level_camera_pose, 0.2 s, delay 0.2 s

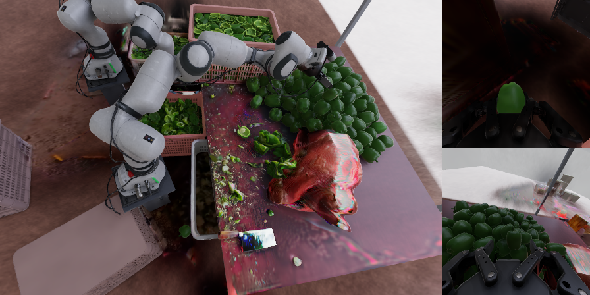R 578 658 742, 83 55 -4, 10 -21 -97, 89. L -204 1204 1161, 9 92 39, 84 14 -52, 60. Camera 1302, 8 88 47, 100 -9 0
R645665435583555496510479403089 L449801540509592539584514448060

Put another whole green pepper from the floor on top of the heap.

R625657435572569511522494403089 L446778535513589544579518441021
